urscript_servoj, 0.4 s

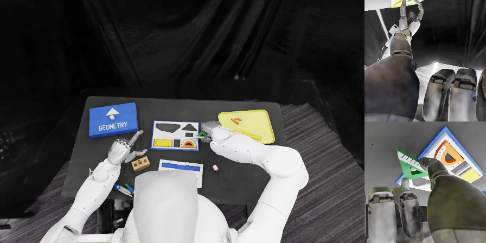R joints 95 -36 -40 85 -69 -9 -25, 517 -151 54, 2 14 -99, -99 12 0, 36, tips -47 -75 199, -46 -121 199, -22 -77 99, -3 -78 93, 16 -85 82. L joints 5 -49 64 95 -120 -44 26, 441 162 173, 62 -70 -35, 58 10 81, 94, tips -63 42 199, -66 152 196, -28 75 100, -8 77 94, 9 86 86. Camera 78 -28 1154, 43 -1 -90, -1 -100 0
servoj([1.6645, -0.6290, -0.6943, 1.4842, -1.2068, -0.1654, -0.4436]) # right
rq_move(159) # right
set_thumb([-0.047, -0.075, 0.199]) # right
set_index([-0.046, -0.121, 0.199]) # right
set_middle([-0.022, -0.077, 0.099]) # right
set_ring([-0.003, -0.078, 0.093]) # right
set_little([0.016, -0.085, 0.082]) # right
servoj([0.0854, -0.8481, 1.1140, 1.6614, -2.0984, -0.7684, 0.4499]) # left
rq_move(5) # left
set_thumb([-0.063, 0.042, 0.199]) # left
set_index([-0.066, 0.152, 0.196]) # left
set_middle([-0.028, 0.075, 0.100]) # left
set_ring([-0.008, 0.077, 0.094]) # left
set_little([0.009, 0.086, 0.086]) # left

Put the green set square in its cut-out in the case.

servoj([1.6458, -0.5616, -0.6711, 1.4015, -1.1812, -0.1336, -0.4195]) # right
rq_move(175) # right
set_thumb([-0.047, -0.074, 0.199]) # right
rq_move(0) # left
set_thumb([-0.062, 0.043, 0.199]) # left
